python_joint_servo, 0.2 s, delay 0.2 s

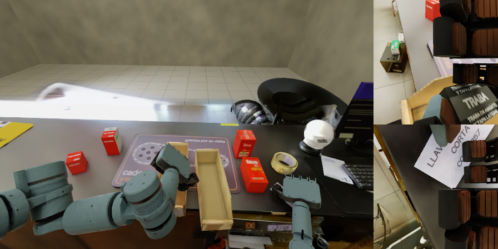R joints 101 -77 38 75 -75 -75 -92, 431 -429 8, -3 -17 -98, -62 78 -12, 20, tips -72 -79 102, -72 -105 108, -51 -121 109, -14 -82 62, 5 -92 53. L joints -146 -108 -16 85 20 -94 152, 419 67 141, -14 57 -81, 98 19 -3, 24, tips -65 82 98, -85 146 115, -42 105 96, -12 83 61, 8 92 53. Torso joints 299. Base. Camera 53 -1 646, 81 0 -59, 0 -100 0
right.servo_j([1.769, -1.352, 0.665, 1.315, -1.311, -1.309, -1.599])
right.gripper.move(0.020)
right.move_thumb(-0.072, -0.079, 0.102)
right.move_index(-0.072, -0.105, 0.108)
right.move_middle(-0.051, -0.121, 0.109)
right.move_ring(-0.014, -0.082, 0.062)
right.move_little(0.005, -0.092, 0.053)
left.servo_j([-2.548, -1.892, -0.285, 1.485, 0.350, -1.643, 2.646])
left.gripper.move(0.024)
left.move_thumb(-0.065, 0.082, 0.098)
left.move_index(-0.085, 0.146, 0.115)
left.move_middle(-0.042, 0.105, 0.096)
left.move_ring(-0.012, 0.083, 0.061)
left.move_little(0.008, 0.092, 0.053)
torso.move(0.299)
base.move(0.000, 0.000, 0.000)

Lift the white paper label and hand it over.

right.servo_j([1.788, -1.589, 0.700, 1.215, -1.331, -1.646, -1.675])
right.gripper.move(0.022)
right.move_middle(-0.051, -0.120, 0.108)
right.move_ring(-0.014, -0.081, 0.062)
left.servo_j([-2.675, -1.894, -0.347, 1.533, 0.244, -1.722, 2.696])
left.gripper.move(0.018)
left.move_thumb(-0.065, 0.084, 0.096)
left.move_index(-0.086, 0.147, 0.115)
left.move_middle(-0.043, 0.107, 0.097)
left.move_ring(-0.012, 0.082, 0.061)
left.move_little(0.008, 0.092, 0.054)
